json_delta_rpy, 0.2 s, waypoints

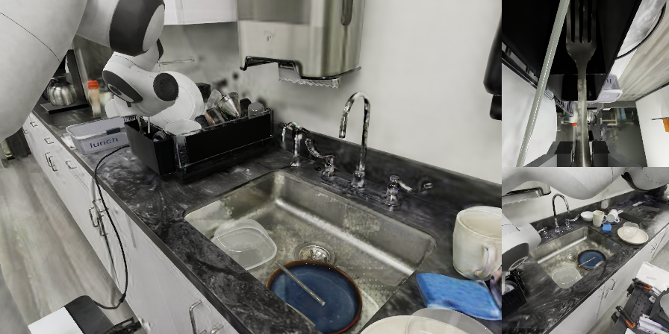R 539 551 359, 16 91 -37, -98 18 1, 13. Camera 48 -389 617, 66 61 -43, 66 -75 -4

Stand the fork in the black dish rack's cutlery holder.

{"arm": {"position": {"x": -1.8, "y": -1.1, "z": -11.4}, "rotation": {"roll": -1.2, "pitch": 0.0, "yaw": 0.0}, "grip": 0.12}}
